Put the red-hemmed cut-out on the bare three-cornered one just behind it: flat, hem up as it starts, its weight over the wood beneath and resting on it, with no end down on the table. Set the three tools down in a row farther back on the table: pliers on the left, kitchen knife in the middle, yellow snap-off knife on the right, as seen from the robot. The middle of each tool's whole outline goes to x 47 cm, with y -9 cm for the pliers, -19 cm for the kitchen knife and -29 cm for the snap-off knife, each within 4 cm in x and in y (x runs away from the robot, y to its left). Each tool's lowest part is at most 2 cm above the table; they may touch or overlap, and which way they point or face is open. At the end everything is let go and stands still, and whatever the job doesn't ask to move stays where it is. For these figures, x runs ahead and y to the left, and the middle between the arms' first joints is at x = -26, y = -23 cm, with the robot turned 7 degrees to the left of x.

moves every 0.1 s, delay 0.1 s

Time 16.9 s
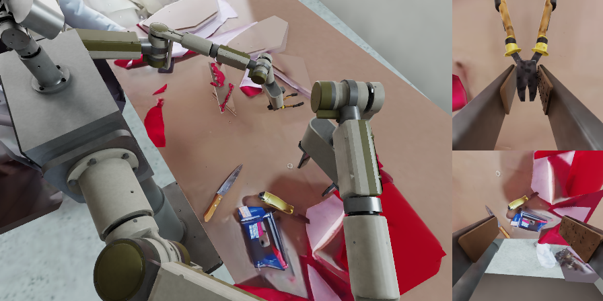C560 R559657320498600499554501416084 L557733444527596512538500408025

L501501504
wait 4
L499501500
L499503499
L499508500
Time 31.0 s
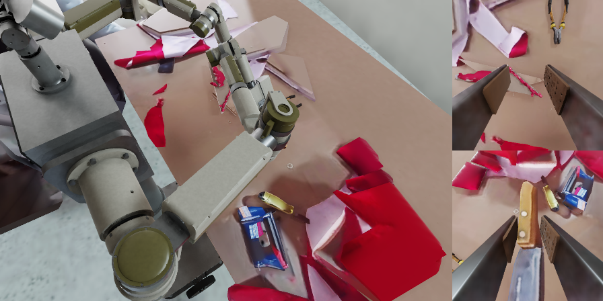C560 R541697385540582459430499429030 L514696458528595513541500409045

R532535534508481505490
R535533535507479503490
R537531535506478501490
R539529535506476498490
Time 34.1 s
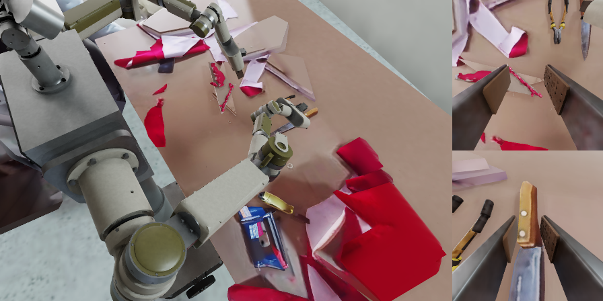C560 R590739433558571540557500418030 L514696458528595513541500409045

R499501500500500500520
R500500500500500500512
hold
hold
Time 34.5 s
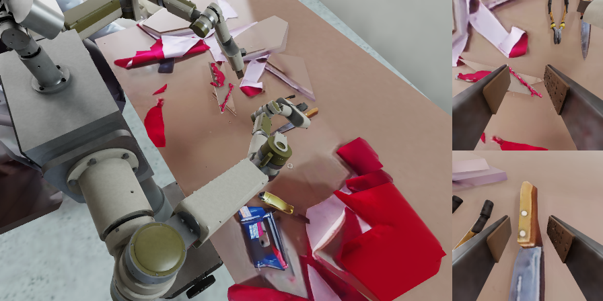C560 R591740434558571540557500418049 L514696458528595513541500409045

hold
R500487500
R500474500
R499464492500504501509
R496459483499508503509
R495464474499512504500
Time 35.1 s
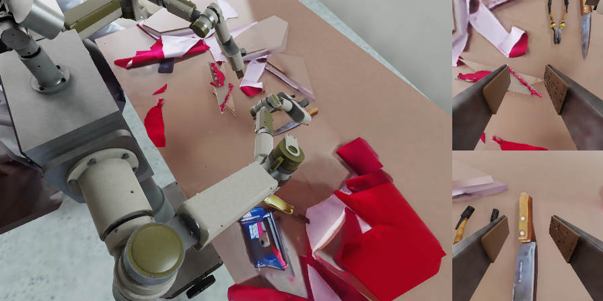C560 R589729430559572536553500415057 L514696458528595513541500409045

R493470468499515504500
R492473467499515504500
R490473467499515505500
R491473466498515505500
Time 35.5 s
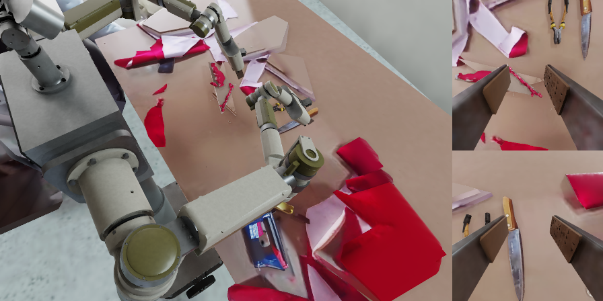C560 R585715414560578519529501404058 L514696458528595513541500409045

R491472468498515505500
R492474470499513504500
R493476472500510502500
R496487485500504501500
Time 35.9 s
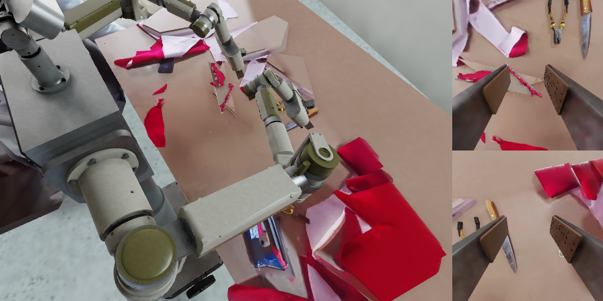C560 R581705402558582506511500401058 L514696458528595513541500409045

R500496497
hold
hold
hold
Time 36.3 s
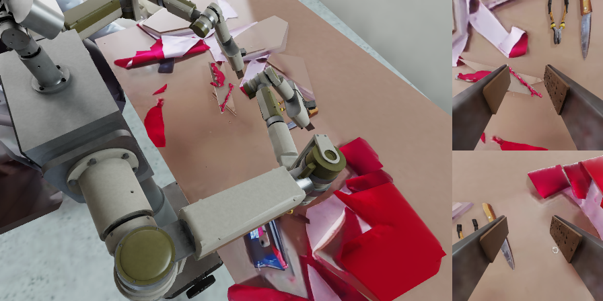C560 R581703399557582505508500400058 L514696458528595513541500409045

R499505493500502501500
R497518473501507503500
R493532448502513506500
R486542425502518508500
R480544409502521509500
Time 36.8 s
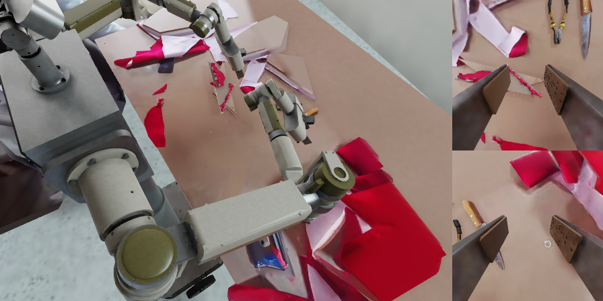C560 R578712384553585499494503400058 L514696458528595513541500409045

R473541402501522508500
R469534402500521507500
R468524413499519506500
R473515431499515504500
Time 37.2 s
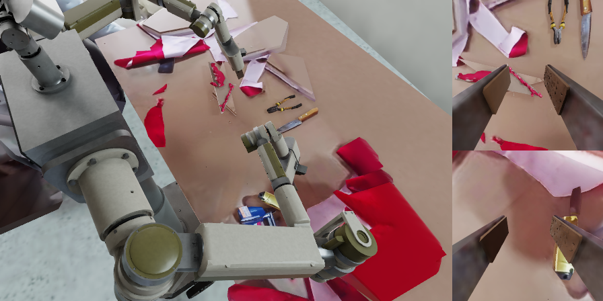C560 R566727343540590486462503408058 L514696458528595513541500409045

R483508458499508502500
R494503483499503501500
R499501497
hold
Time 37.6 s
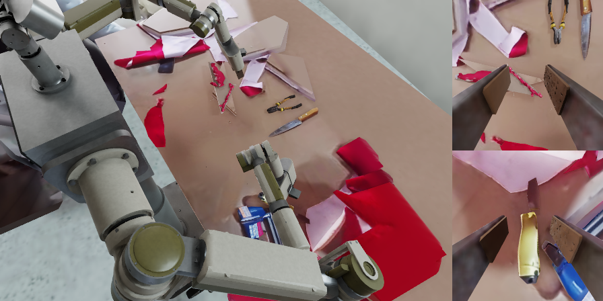C560 R559731328535591480452500412058 L514696458528595513541500409045

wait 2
R504502498
R508503496
R505508497
R501513499
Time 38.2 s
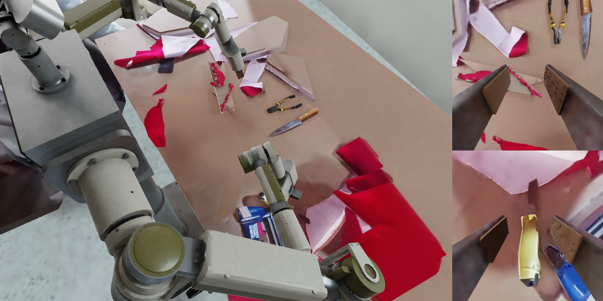C560 R561732327535591481452500412058 L514696458528595513541500409045

R500514499
R500514499
R499514499
R499511500
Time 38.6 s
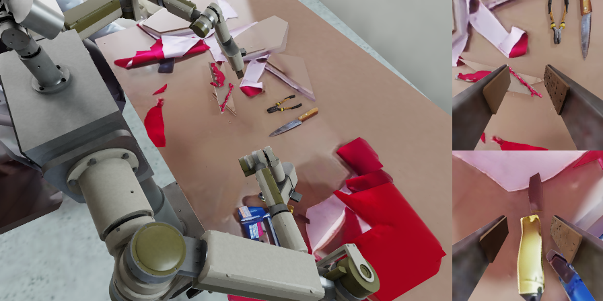C560 R562737327536591481452500413058 L514696458528595513541500409045

R500507500
R500505500
R500503500501500500460
R500501500500500500460
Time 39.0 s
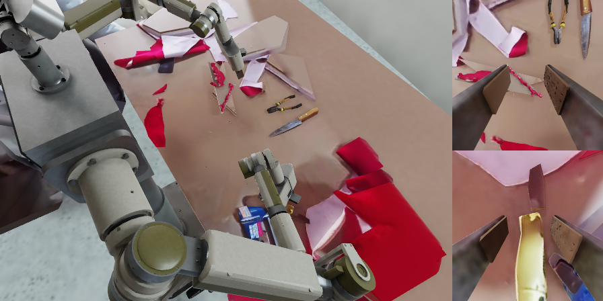C560 R562740327535592481452501412036 L514696458528595513541500409045

R500500499500500499464
R499500500500500500465
R500500500500500500465
R501500501500500500465
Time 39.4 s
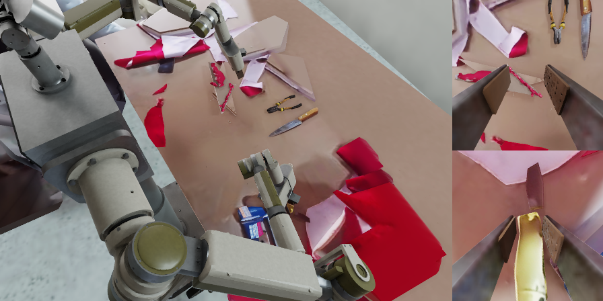C560 R561740327536592481452501412035 L514696458528595513541500409045

R500488500
R500475500
R504465508500496499490
R508459516500494499490
R512463527501491500490
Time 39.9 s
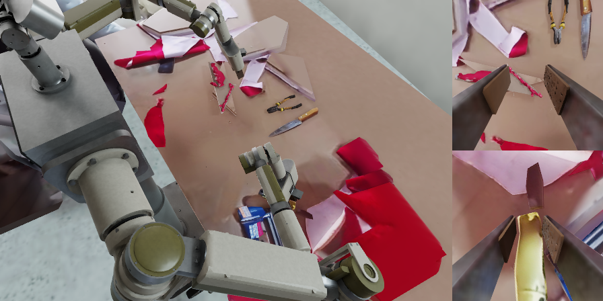C560 R563728330536591482455500411035 L514696458528595513541500409045

R515468535501488500490
R516470537500488500490
R516471537500487500490
R514473534501490499490
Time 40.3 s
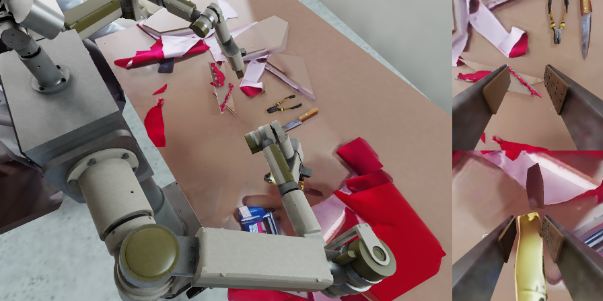C560 R568716343538592488471500404035 L514696458528595513541500409045

R513476530501493499490
R507487517500496500490
R502496504
hold
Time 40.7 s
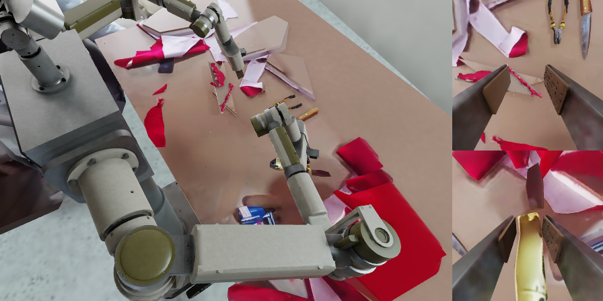C560 R572708353540591493480501402035 L514696458528595513541500409045

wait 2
R501501503
R505505511500497501490
R508511522500493502490
R511516531500491503490
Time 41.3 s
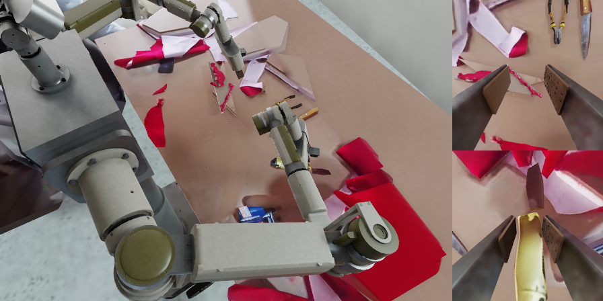C560 R574710358539592495485500401035 L514696458528595513541500409045

R514519539500490503490
R516520544500488502490
R516522547500486502490
R517522548500486502490
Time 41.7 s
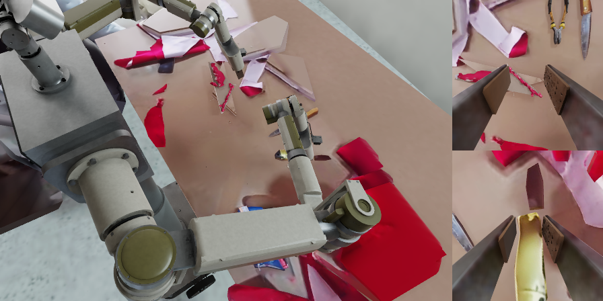C560 R580718374536593501502500400035 L514696458528595513541500409045

R517521548501485500490
R517519544501485499490
R516518539501487499490
R514515535501488498490
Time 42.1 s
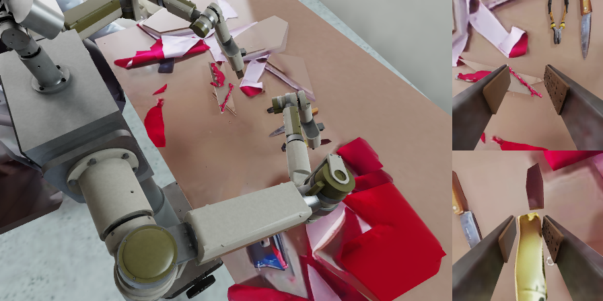C560 R590728396535593511528501404035 L514696458528595513541500409045

R511512529500489497490
R509509522500491497490
R506507516500493498490
R504504509500496499490
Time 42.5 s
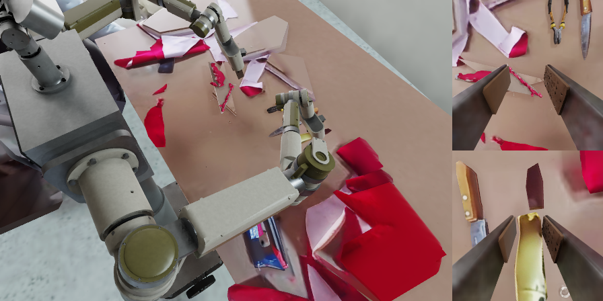C560 R594732406536592517542500409035 L514696458528595513541500409045

R501501503
hold
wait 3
R500502500500501500490
R500504501
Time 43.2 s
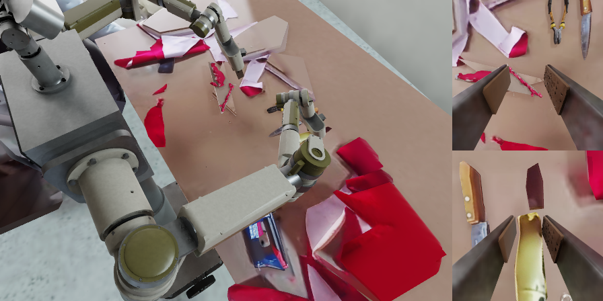C560 R594732407536592517543500410035 L514696458528595513541500409045

R500508501
R500513500
R500514500
R499514500
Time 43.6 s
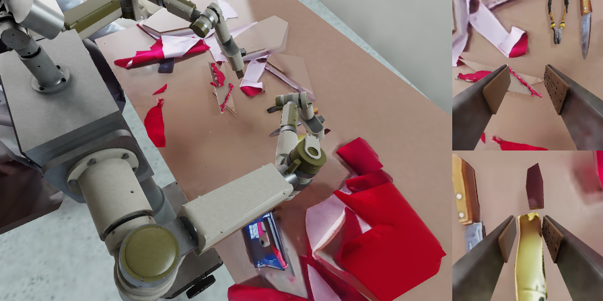C560 R594737407536592517542500409035 L514696458528595513541500409045

R499509500
R499505499
R500504500
R500503500500501500520
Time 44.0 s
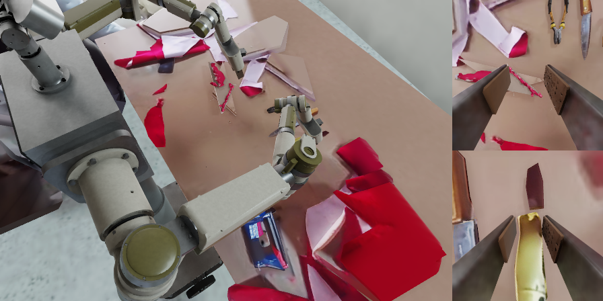C560 R594740407536592517542500409035 L514696458528595513541500409045

R499501500500501500520
R500501500500500500512
R500500500
hold
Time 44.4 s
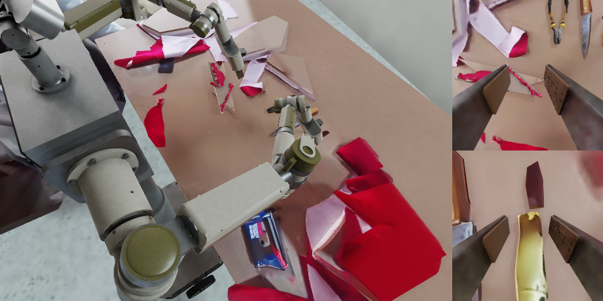C560 R594740407537592517541500409055 L514696458528595513541500409045

hold
R500489499
R500479499
R499470494
R497464488
R495465480
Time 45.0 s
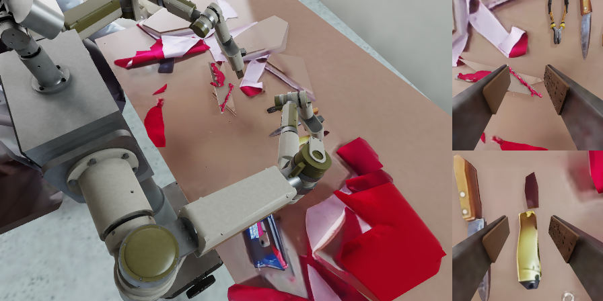C560 R593732405536592517541500409055 L514696458528595513541500409045

R492468473
R493472474
R494475477
R497487487
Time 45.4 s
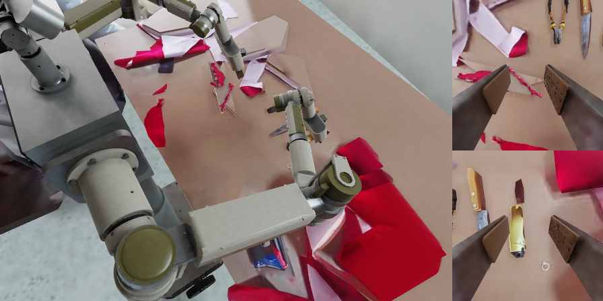C560 R589719395536592517541500409055 L514696458528595513541500409045

R501497497
hold
hold
hold
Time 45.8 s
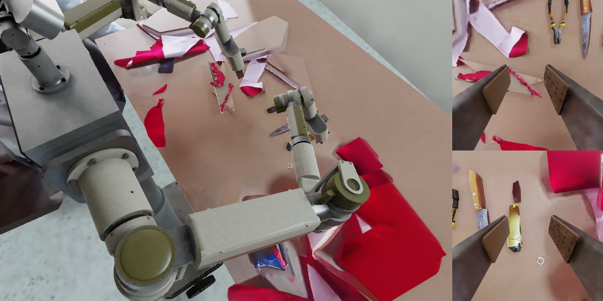C560 R589716393537592517542500409055 L514696458528595513541500409045

hold
hold
hold
hold
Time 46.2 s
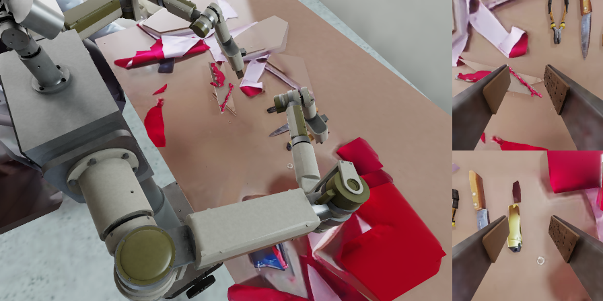C560 R589716393537592517542500409055 L514696458528595513541500409045

hold
hold
hold
hold
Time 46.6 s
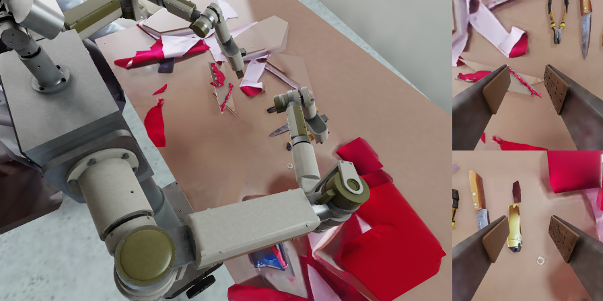C560 R589716393537592517542500409055 L514696458528595513541500409045

hold
hold
hold
hold
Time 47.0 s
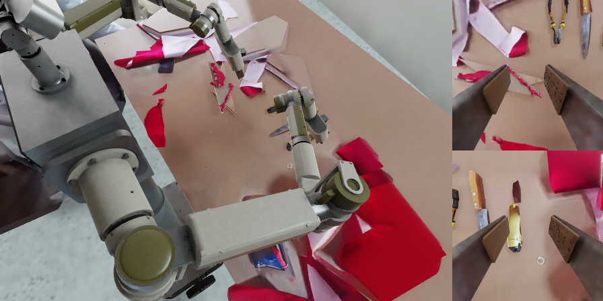C560 R589716393537592517542500409055 L514696458528595513541500409045

done
